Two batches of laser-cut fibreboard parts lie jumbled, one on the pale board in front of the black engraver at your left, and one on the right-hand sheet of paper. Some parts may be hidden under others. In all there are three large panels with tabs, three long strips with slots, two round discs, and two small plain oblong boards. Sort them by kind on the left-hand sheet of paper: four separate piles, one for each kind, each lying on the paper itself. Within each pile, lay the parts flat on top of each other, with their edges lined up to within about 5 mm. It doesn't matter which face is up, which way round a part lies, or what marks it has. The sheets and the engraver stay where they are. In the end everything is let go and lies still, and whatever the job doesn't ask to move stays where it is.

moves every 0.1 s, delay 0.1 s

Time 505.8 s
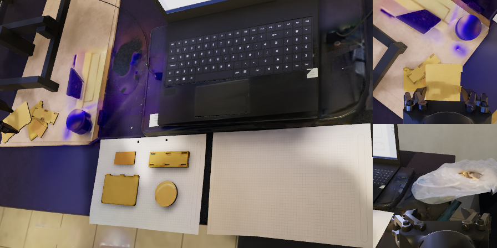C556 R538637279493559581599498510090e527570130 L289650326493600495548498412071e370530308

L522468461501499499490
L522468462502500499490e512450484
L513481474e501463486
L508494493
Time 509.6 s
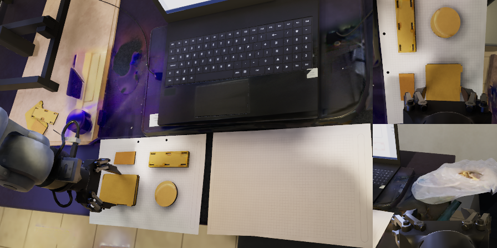C556 R538637279493559581599498510090e527570130 L356677283494600500488499401071e365516303

L500502501500499501514
L500501500500499501512
L500501501500500500509
L500500500
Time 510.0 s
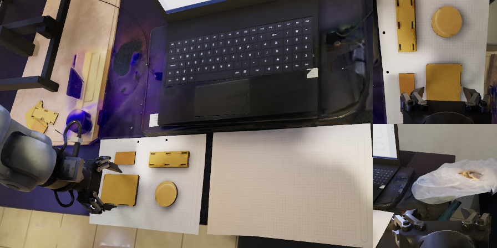C556 R538637279493559581599498510090e527570130 L357678283494600500489499401082e365517303

hold
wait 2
L500495500
L500490500
L490475508498503500464
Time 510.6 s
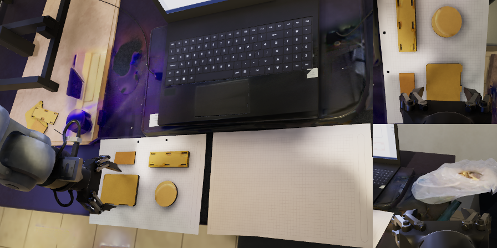C556 R538637279493559581599498510090e527570130 L356677284494600500489499401082e366515302

L480464516496507501464
L470459527497508502473
L468461530497507502491
L465463531497507502500
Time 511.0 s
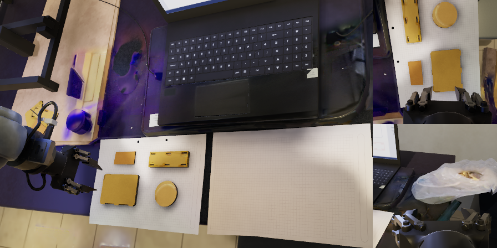C556 R538637279493559581599498510090e527570130 L349663289493600494480493402047e370502297

L465463532497508502500
L464463531497508502500e497478482
L465463532497507502500e494481482
L479479522499503501500
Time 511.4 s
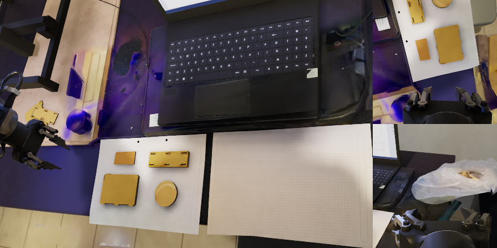C556 R538637279493559581599498510090e527570130 L334647301490599487468485406046e371492290

L491493512
L500500500
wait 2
L499501502e498501500
L497504508500501499500e495505503
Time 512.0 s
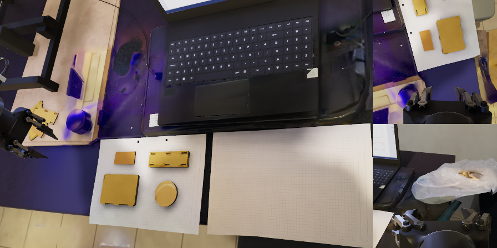C556 R538637279493559581599498510090e527570130 L332645304489599488468485406046e370492289

L495508519e492511507
L492512529500502498500e488518511
L489516537500502497500e485523513
L483518542e482528514
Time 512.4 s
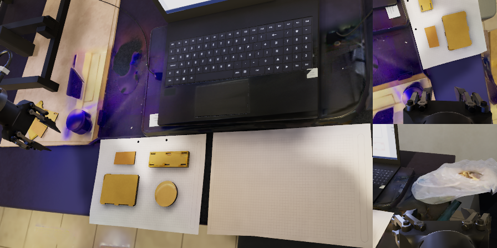C556 R538637279493559581599498510090e527570130 L329650312492599487466485407046e365498292

L479519545501501498500e480532514
L476520547501501498500e478535513
L469519546502501499500e477538511
L466517545e477539508
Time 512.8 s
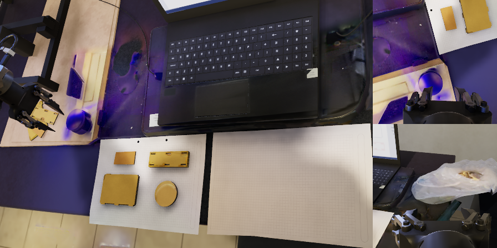C556 R538637279493559581599498510090e527570130 L321657326494599487464485408046e358509296

L460514539e476539505
L456511534501499501500e477539503
L452507529e478537500
L451504524502499502500e479533497
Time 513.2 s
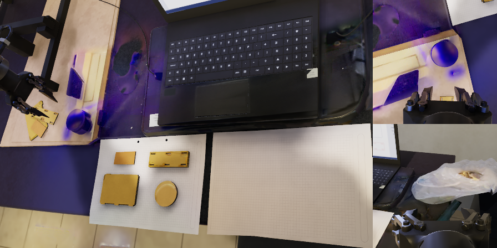C556 R538637279493559581599498510090e527570130 L303663340495599486464485408046e348525298

L452501518503498503500e481529495
L456498512502498504500e485524495
L463497508501499503500e488520495
L473497506501499502500e491515496
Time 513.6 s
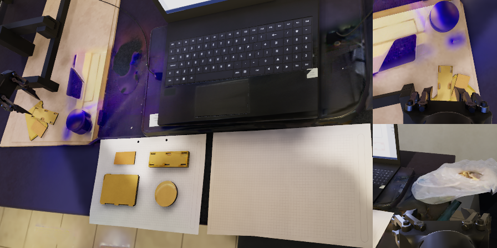C556 R538637279493559581599498510090e527570130 L286663344491599487467485407046e342535296

L483497504e494508497
L494498503e498502499
L500500503
L501500502
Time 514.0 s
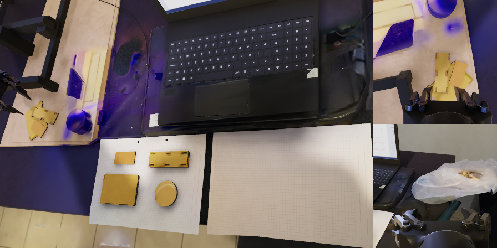C556 R538637279493559581599498510090e527570130 L281662345490599488468485407046e340538295

L501500502
L502500502
L502500501
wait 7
L509511495503501499500
L519521490505503498500
L516517486501502498500
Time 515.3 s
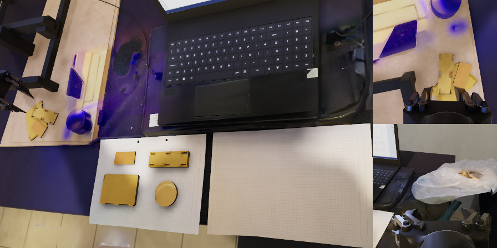C556 R538637279493559581599498510090e527570130 L285666345491599494466491407046e339537295

L512517488501502497500e491499493
L509521494505502497500e487502491
L508521492503501497500
L503514493
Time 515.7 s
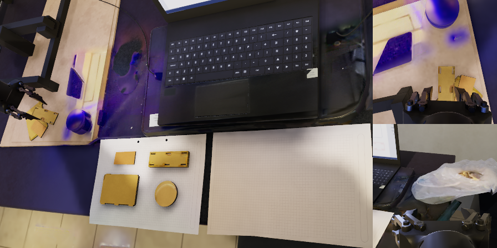C556 R538637279493559581599498510090e527570130 L288672342493600497463495407046e337536293

L501507499
L500503501
L499501500e492501494
Le490500492
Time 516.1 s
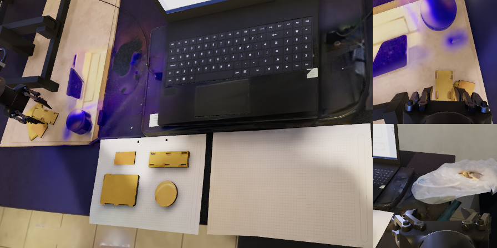C556 R538637279493559581599498510090e527570130 L289675341493600497462494408046e337538293

L499500499500499499480
L500500499500499500480
L499500500500499500485
L499500498500500500492
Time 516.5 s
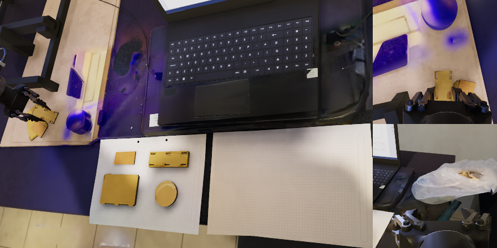C556 R538637279493559581599498510090e527570130 L289675341494600497463495407035e335538292

L498500499500500500492
L499500498500500500492
L499496499
L500492499
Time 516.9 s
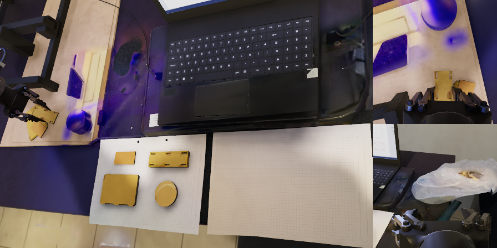C556 R538637279493559581599498510090e527570130 L289675341494600497463495407035e334535290

L498476488501493500490
L496462477501485499490
L496459467501482497490
L498462463501483497490e478460458
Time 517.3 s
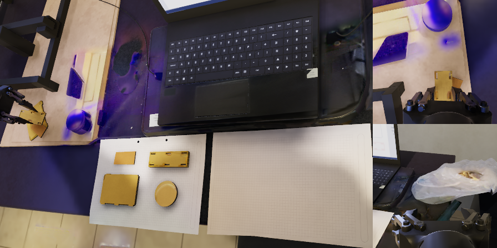C556 R538637279493559581599498510090e527570130 L287664335495600497476496403035e331527284

L498464459501483498490e481462456
L499466459502483497490
L498466459501484497490
L496467456501483498490
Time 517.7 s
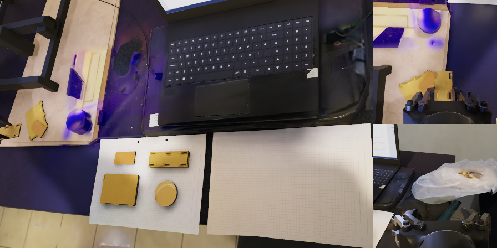C556 R538637279493559581599498510090e527570130 L284647317499600499503499400035e324511268

L498480474501490499490
L500493491
L502500499
hold
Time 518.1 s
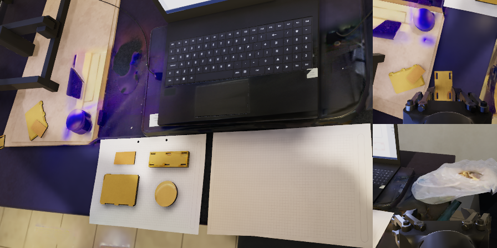C556 R538637279493559581599498510090e527570130 L284642311500600499512499401035e324504262

hold
L508501506e503498503
L530503522503501500490e510495512
L563508541507503499490e521490523
L596515549508504498490e532489534
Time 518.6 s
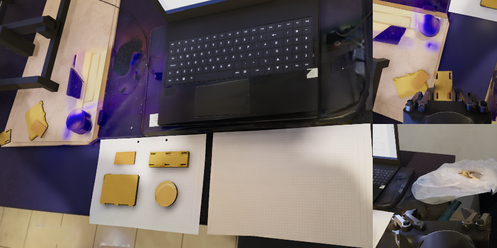C556 R538637279493559581599498510090e527570130 L295643320500600505512505401035e329503267

L622525538506506497490e540493543
L640535515502508497490e547498548
L645542484498509498490e550505549
L639543453494511499490e552512547
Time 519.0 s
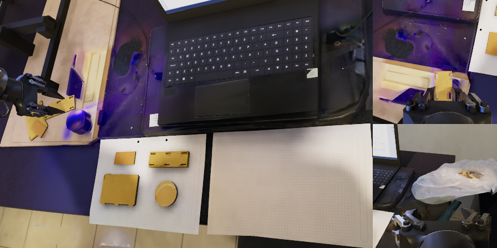C556 R538637279493559581599498510090e527570130 L338653331502599513506512401035e343501281

L621538430491512500490e550517542
L595530421491512501490e544519535
L567520429492510502490e535518525
L539510451494507501490e521512515
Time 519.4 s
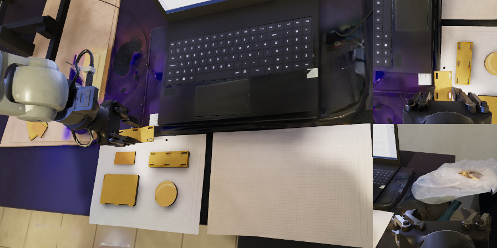C556 R538637279493559581599498510090e527570130 L384667303501600502491502400035e362507297

L517503479497504500490e509505506
L503501495
hold
hold
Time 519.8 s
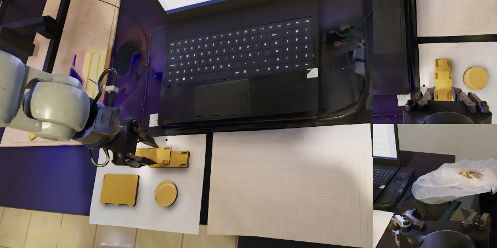C556 R538637279493559581599498510090e527570130 L388668298501600499487499401035e366510300

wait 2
L508506500
L515512500
L516515500
L512516501
L506513501
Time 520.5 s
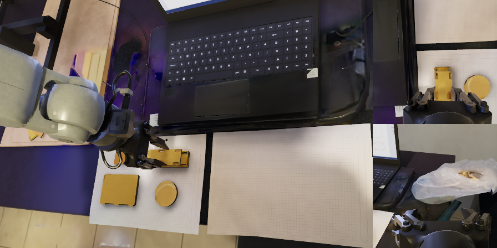C556 R538637279493559581599498510090e527570130 L393673298501600499487499401035e369514303

L502510501
L500506501
L500504501
L500501502501499500514
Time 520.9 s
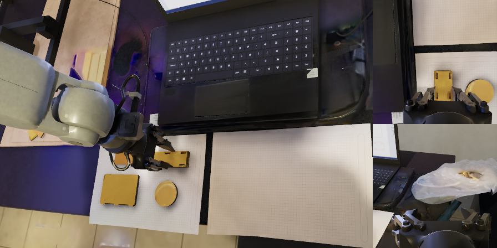C556 R538637279493559581599498510090e527570130 L394676297500600499487499401035e370518304

L500500502501499500511
L501500500500500500509
hold
hold
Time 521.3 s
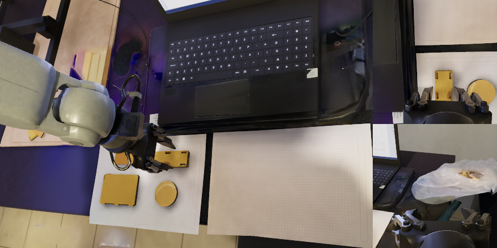C556 R538637279493559581599498510090e527570130 L394676298500600500488500401045e370518304

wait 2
L500495500
L500490500
L489478504499506502500
L478469506498513505500
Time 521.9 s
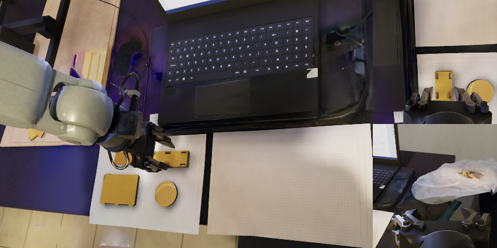C556 R538637279493559581599498510090e527570130 L394674298500600499486499401045e370515303

L470466511498515506500
L468467510498515507500
L465469512498515507500
L467469511497516506500
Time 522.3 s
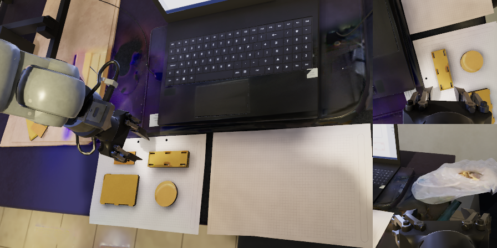C556 R538637279493559581599498510090e527570130 L381659302490599496462492408045e373500296

L465470512498515507500e495475480
L465470513498515507500e491478480
L480483506499507503500
L493494503
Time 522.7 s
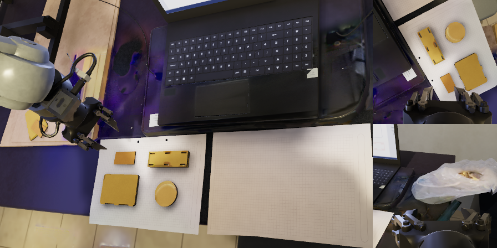C556 R538637279493559581599498510090e527570130 L370649306482598495446486417045e373492290

hold
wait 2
L499501505e497501500
L499504517501501497500e489506502
L497508535502502494500e477512503
